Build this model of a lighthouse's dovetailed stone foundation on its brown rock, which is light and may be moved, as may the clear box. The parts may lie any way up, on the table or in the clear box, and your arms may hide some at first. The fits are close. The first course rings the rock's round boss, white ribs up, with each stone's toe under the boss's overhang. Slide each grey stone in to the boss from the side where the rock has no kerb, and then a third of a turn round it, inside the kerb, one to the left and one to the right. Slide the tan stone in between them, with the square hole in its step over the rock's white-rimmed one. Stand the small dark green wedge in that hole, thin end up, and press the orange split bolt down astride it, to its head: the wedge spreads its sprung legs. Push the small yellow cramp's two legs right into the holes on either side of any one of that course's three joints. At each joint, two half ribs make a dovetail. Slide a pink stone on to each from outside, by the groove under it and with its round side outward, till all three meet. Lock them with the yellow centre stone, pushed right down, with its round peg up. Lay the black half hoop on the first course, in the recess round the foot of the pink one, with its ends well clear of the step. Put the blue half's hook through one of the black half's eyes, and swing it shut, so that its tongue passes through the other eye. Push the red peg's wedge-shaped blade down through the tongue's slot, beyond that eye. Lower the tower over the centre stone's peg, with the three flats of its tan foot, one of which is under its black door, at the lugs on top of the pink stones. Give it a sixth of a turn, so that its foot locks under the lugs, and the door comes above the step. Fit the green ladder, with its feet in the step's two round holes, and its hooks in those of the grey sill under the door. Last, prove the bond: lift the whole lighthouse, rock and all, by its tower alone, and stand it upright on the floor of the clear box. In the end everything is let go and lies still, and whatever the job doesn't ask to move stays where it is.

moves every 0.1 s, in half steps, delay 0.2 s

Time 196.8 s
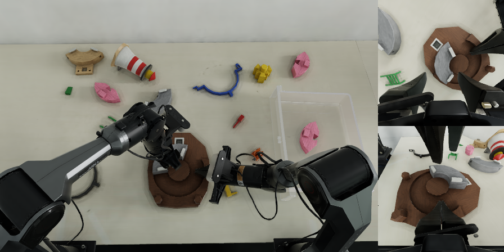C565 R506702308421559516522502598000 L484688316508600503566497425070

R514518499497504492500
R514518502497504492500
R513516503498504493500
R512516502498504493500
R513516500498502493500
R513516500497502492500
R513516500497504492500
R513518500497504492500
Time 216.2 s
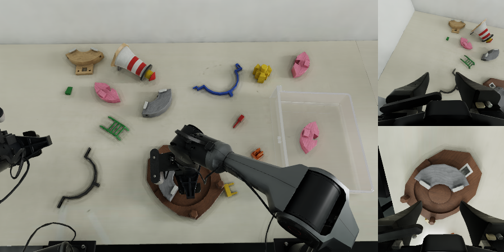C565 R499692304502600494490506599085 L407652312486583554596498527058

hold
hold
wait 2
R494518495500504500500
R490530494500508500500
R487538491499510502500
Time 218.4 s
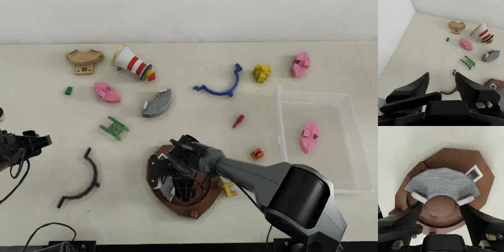C565 R496702303501600494493506600071 L407652312486583555596499527058

R500500500500500500489
R500500500500500500489
R500500500500500500489
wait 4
R500482500
R500466500
R500458506500512500490
R497450510502522501490
R490448518503532503490
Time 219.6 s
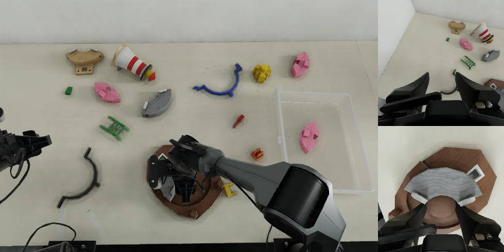C565 R497702302502600493497507600064 L407652312486583555596499527058

R483450523505538504490
R484454525505542504490
R485460527505544504490
R489468528503546503490
R489472528503546503490
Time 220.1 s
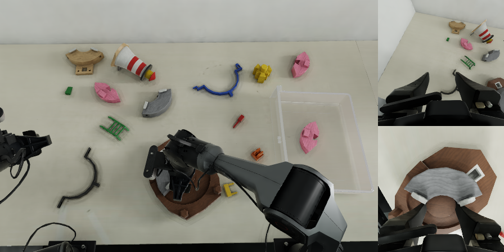C565 R495697304500600493521507597064 L407652312486583555596499527058

R491476529503546503490
R489478528504546501490
R488482529504546501490
R488486529506544502490
R491492529506538502490
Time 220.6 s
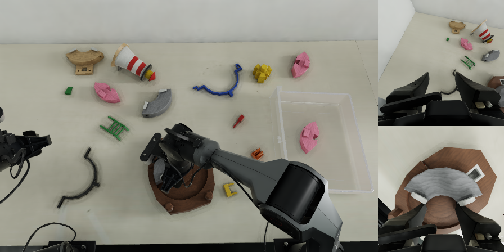C565 R494697306499600492552507585064 L407652312486583555596499527058

R494498529506532502490
R494502526507520504490
R495502522507510504490
R493500520508504506490
R494500519506500505490
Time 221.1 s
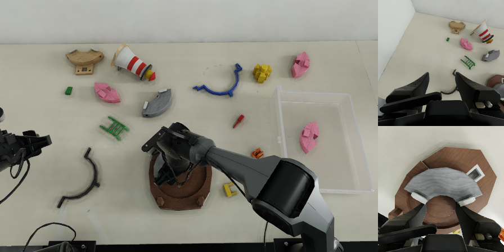C565 R494701308499600492569506573064 L407652312486583555596499527058

R497498519506500502490
R497498516506500502490
R497500516
R497504516
R498506514
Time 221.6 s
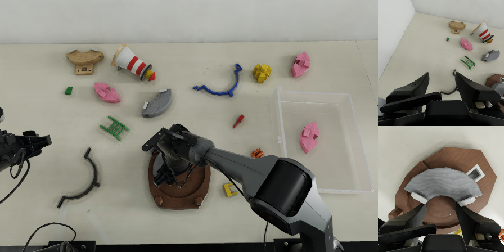C565 R493702308498600493569506572064 L407652312486583555596499527058

R501504514
R502502513
R504500511
R504502511
R504502511503496500514
R502500510502498501512
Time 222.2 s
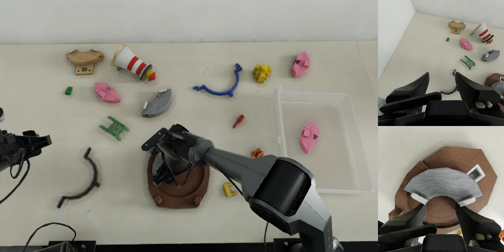C565 R493703309498600494570506572064 L407652312486583555596499527058

R503500508502498501507
R503498503
hold
hold
hold
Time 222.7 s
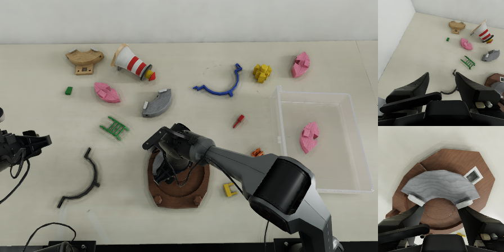C565 R493703310497600495569506572075 L407652312486583555596499527058

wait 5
R498478499 L520498514496510499500
R498460499 L538494527491520498500
R505452507502502501500 L558498537486528498500
R511450515503504503500 L570508541483534499500
R510462516 L556514530486528498500
R520464525503508503500 L557516525487528500505
R530464533505512504500 L567520526484530500505
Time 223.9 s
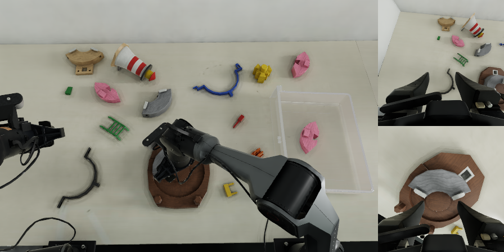C565 R494696311496600496570506572075 L417652319495587549599500510058

R529468530505512504500 L563518522487526500500
R541464535505514504500 L561518518487526500500
R553462537505516504500 L562520516487526502500
R561458542505518504500 L568522516486528501500
R546470529503514503500 L548516509490520499500
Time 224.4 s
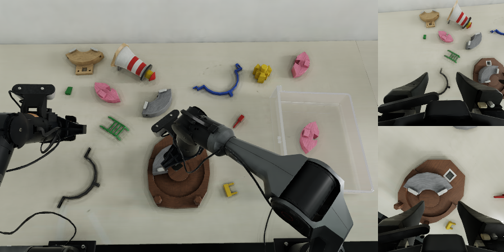C565 R501688318492600500575506566075 L429656324503591541600500491062

R549472526505514504500 L549516505490520502500
R556468527505516504500 L557520504490522502500
R565462535508520506500 L569524506487526502500
R549470526505514504500 L550518503489518501500
R551472523505514504500 L551520499490520502506
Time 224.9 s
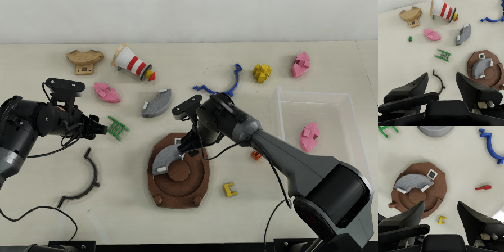C565 R512680325489599505582506556075 L441661326508594534597500475062

R558470521506516505500 L558524497490522502506
R571464524509520505500 L569528496487526502500
R553472519506516505500 L551520496490520502500
R552472516507516504500 L553522493490520502500
R561470515509518505500 L560526488490522502500
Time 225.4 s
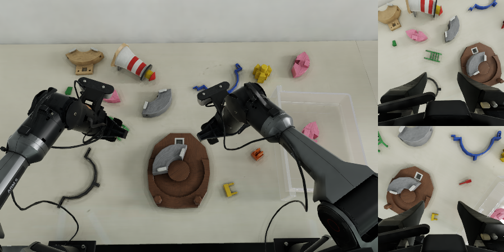C565 R525674329487598512588506547075 L452666327510596526592500461067

R572466517510522506500 L571532484489526504500
R555474516509516505500 L553524487490520502500
R555474513510516503500 L554524486492520503500
R562472511510518503500 L561528481490522505500
R573466510512522505500 L572536477489526504500
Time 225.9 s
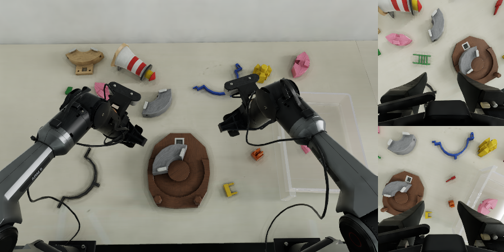C565 R537668331486597518593506536075 L463672325511598518586500448067

R555474510510516503500 L552526482492520503500
R556476506510518503500 L548528478492520503500
R562476501513520503500 L553530475492520503500
R575470498516524503500 L562536471490524505500
R557476501512518502500 L548528478493518502500
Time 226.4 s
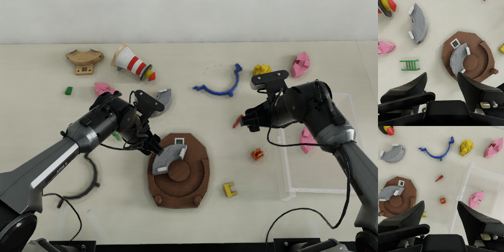C565 R551662331488596526597506523075 L474679321509599510577500436067

R558478497512518502500 L537524481496514502500
R566478491513520500500 L533524483496512502500
R577474487516524500500 L537530481496512502500
R556478493513518500500 L529522485497510500500
R557480488514518499500 L518510492498506499500
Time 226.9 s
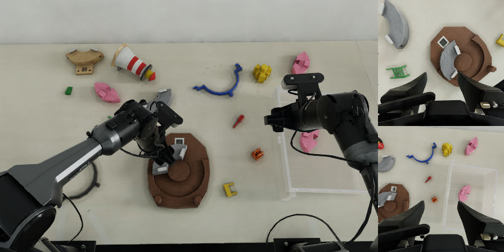C565 R567657328492593536600506507075 L482687316506600504569499427067

R564480481514522499500 L510500498
R575478474517526499500 L507498498
R554482483514518499500 L507498498
R550486482513518498500 L505496497
R549488479513518498500 L505496497
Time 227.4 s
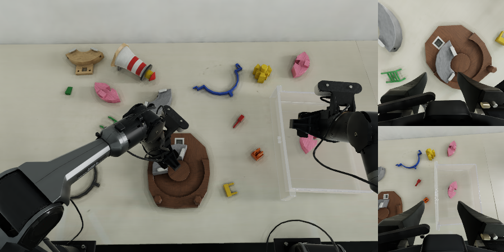C565 R579653322499590545600505493075 L483688316506600504567499426067

R549490476513520498500 L504498498
R542490481513518498500
R530492489510512498500
R525494492508510497500
R522498493508510497500
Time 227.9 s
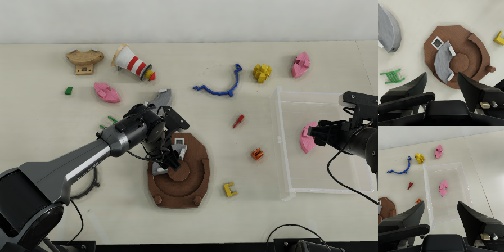C565 R587652316506587549598504482075 L484688315507600503567498426067

R521500494507508498500
R520500496507508498500
R518498497507508498500
R517498496507508498500
R517498496507508498500
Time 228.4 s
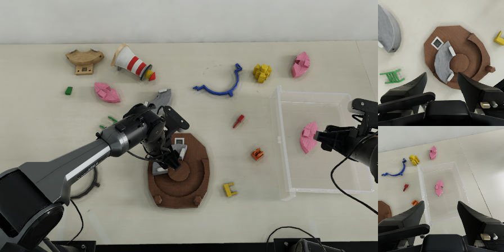C565 R590653314509585551597503477075 L484688315507600503567498426067

R514498499506506500500
R509496502506504500500
R505496507
R502496507
R502496507
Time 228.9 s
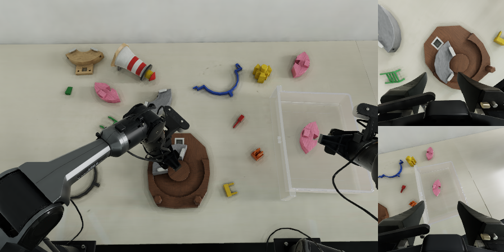C565 R592653312511585552597503474075 L484688315507600504567498426067

R502496507
R502496507
R502498504
hold
hold
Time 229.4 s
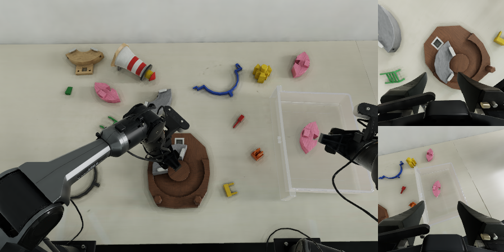C565 R593653313512584553596503474075 L484688315507600504567498426067

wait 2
L508516506
L511530512501502498500
L511530512
L509536508
L505538504
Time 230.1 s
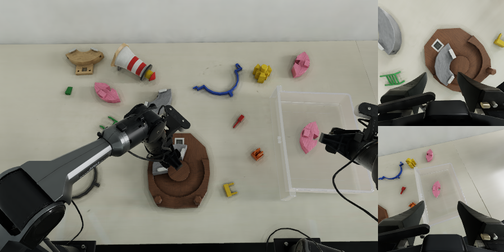C565 R593652313512584554596503474075 L485690317509599505567498425067

L503536503497502500500
L503534500
L498534496
L494536495
L492532494496500505500
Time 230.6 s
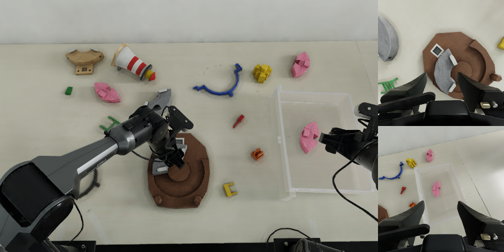C565 R593652313512584554596503474075 L487694319510599506566498425067

L492532494496500505500
L492532494496500505500
L492532494496500505500
L492528491496500505500
L492522491493500505500
